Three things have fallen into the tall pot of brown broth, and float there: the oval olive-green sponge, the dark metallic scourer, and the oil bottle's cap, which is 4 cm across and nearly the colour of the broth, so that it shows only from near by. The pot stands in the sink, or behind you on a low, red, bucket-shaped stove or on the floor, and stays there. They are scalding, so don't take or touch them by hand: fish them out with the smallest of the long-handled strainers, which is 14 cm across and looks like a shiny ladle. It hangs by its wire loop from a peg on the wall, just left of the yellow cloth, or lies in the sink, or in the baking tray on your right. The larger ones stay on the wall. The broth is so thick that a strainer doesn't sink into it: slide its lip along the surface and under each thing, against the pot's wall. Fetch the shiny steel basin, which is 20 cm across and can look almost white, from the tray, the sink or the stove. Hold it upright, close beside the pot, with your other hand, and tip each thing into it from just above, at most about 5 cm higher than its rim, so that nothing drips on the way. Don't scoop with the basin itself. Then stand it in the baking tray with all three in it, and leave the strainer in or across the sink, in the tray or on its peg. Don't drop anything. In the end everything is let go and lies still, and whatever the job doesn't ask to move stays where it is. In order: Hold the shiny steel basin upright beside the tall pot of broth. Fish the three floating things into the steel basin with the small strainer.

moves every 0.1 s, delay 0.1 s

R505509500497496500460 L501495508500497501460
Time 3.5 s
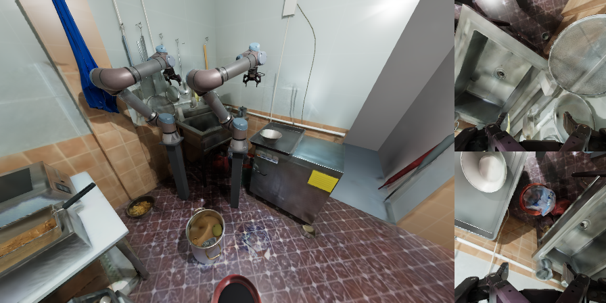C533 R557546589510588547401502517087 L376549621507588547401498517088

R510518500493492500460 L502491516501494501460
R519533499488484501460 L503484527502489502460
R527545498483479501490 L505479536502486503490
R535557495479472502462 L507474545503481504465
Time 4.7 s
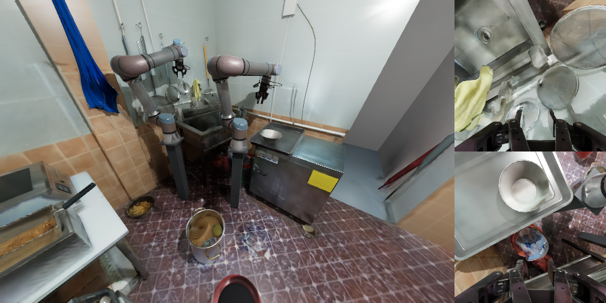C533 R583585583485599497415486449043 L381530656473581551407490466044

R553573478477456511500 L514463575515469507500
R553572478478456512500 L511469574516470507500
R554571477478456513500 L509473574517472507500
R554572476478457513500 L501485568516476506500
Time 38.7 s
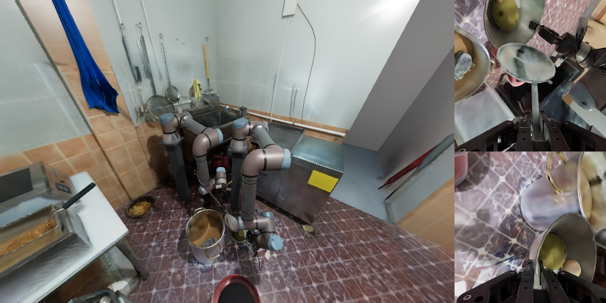C533 R540770373464583544448443564010 L493712395505535407567429477017

L440499524527526473490
L441506524527529474490
L443511523526532475490
L448516519525535477490
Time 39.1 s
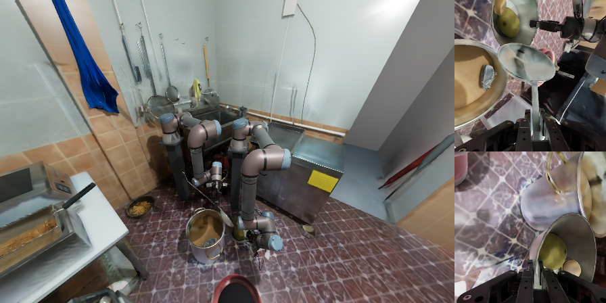C533 R540770373464583544448443564010 L479713400496556417542426448017

L452520515524537478490
L457521512523539480490
L460522509522540482490
L463521510520541483490
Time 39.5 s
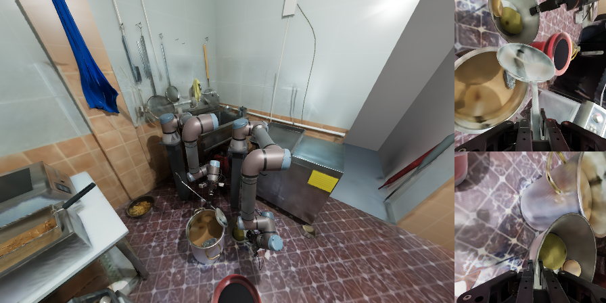C533 R540770373464583544448443564010 L468718404485573433509434425017

L465519511519542484490
L467518515518543485490
L469518518517544486490
L470519524516545486490
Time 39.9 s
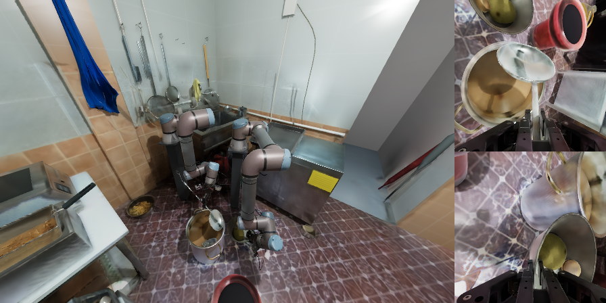C533 R540770373464583544448443564010 L459724407475585454474448419017

L471520528515545486490
L473524531513544486490
L474528533512543485490
L479537530510538487490
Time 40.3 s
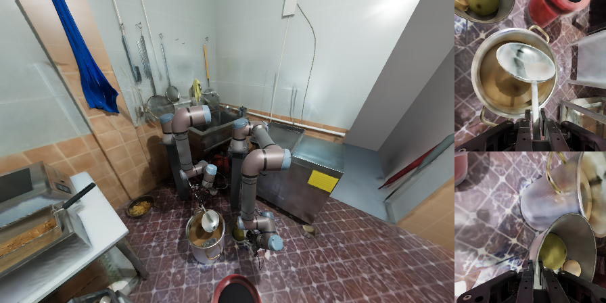C533 R540770373464583544448443564010 L452730414472593475440463429017

L482545527508533489490
L487546521506524492490
L491544515504517495490
L495532509502510497490
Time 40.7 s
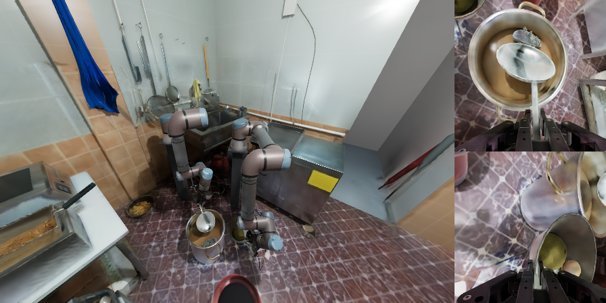C533 R540770373464583544448443564010 L448740420476596488421473445017

L498521504501505498490
L499512501
L500506500
L500503499
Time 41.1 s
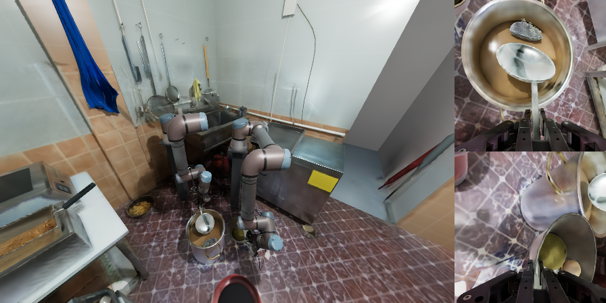C533 R540770373464583544448443564010 L448744421477597490418475449017

hold
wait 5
L500506500
L500512500499500499490
L501523499498500499490
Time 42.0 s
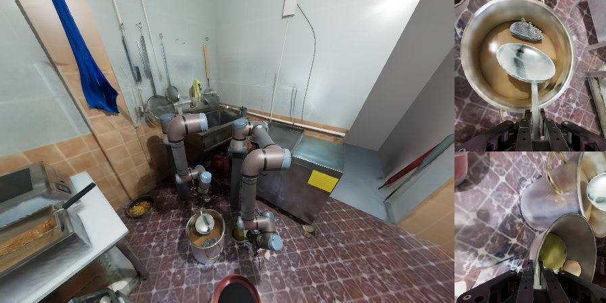C533 R540770373464583544448443564010 L448746421477597489418475449017

L501531498497499499490
L501537498497499498490
L501540498497499499490
L501537498497499499490
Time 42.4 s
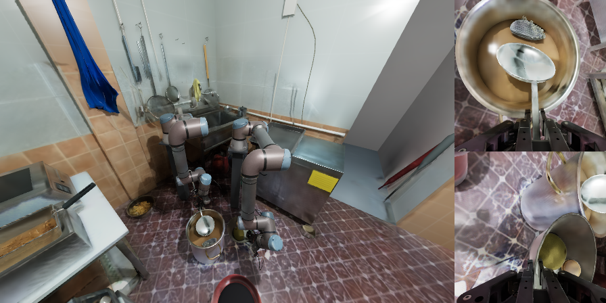C533 R540770373464583544448443564010 L448753420478597487418475449017

L501533499
L503523494
L505515490
L508509484
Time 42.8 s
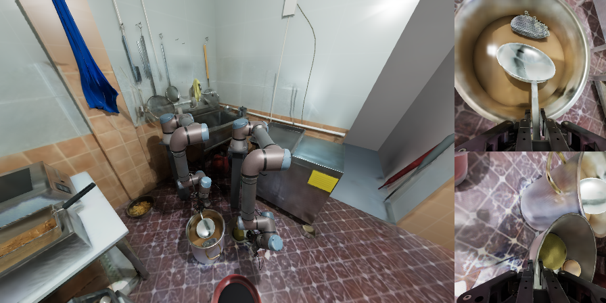C533 R540770373464583544448443564010 L448760419479597485418474449017

L510506479499500500490
L511504476
L512503473
L513502472
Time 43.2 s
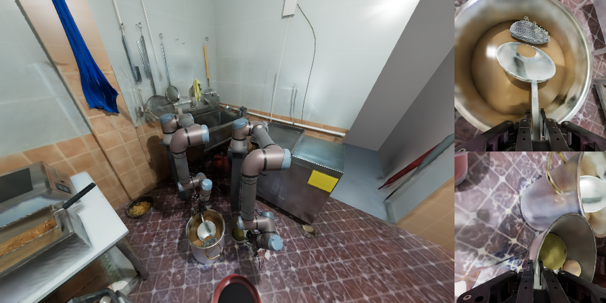C533 R540770373464583544448443564010 L451762414479597484418474449017

L513502471499500499490
L513502471
L513502472
L512502475
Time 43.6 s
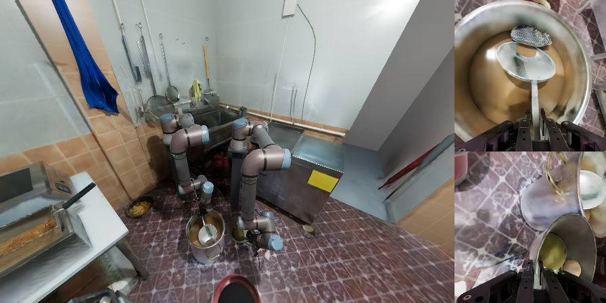C533 R540770373464583544448443564010 L454762407480597484418474449018

L511501477
L506503487497500499490
L502505495495500498490
L499507503491500496490
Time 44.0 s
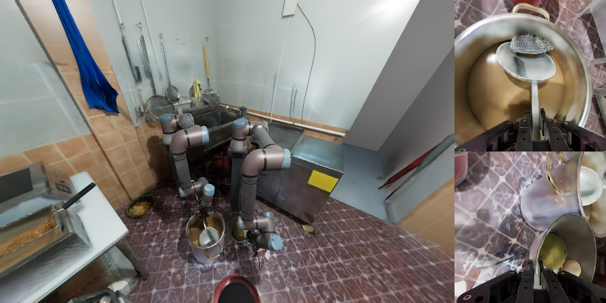C533 R540770373464583544448443564010 L456763403480597483418474450017

L496509507487500494490
L494510512484500493490
L493511515482500492490
L493508516480500491490
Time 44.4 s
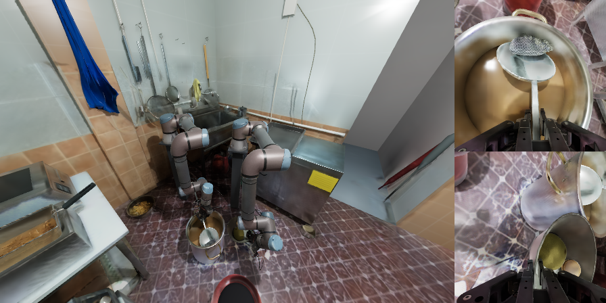C533 R540770373464583544448443564010 L455765404485595472416473453017

L493505517479500491490
L493501516479500490490
L493498516479501490490
L494495515479501490490
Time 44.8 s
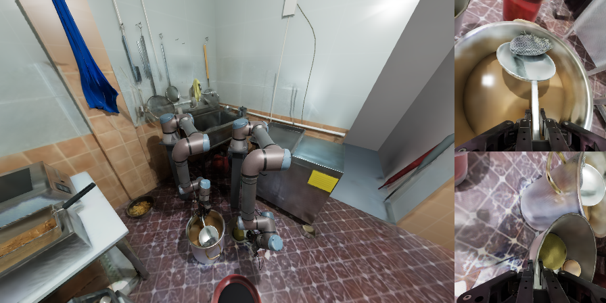C533 R540770373464583544448443564010 L454766408493589456414472457017

L494492515479501490490
L494491514481500491490
L495491513482500492490
L495492511485500494490
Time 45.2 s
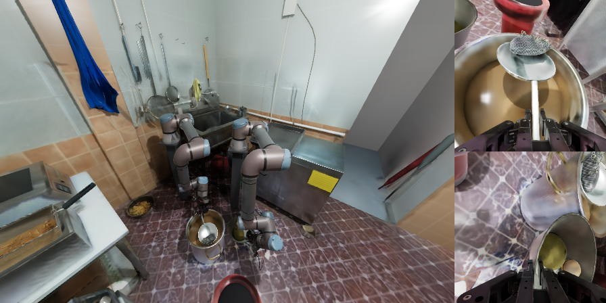C533 R540770373464583544448443564010 L452765411499581441412472463017

L496494509488500495490
L498495506492500496490
L499497504495500498490
L499498502497500499490
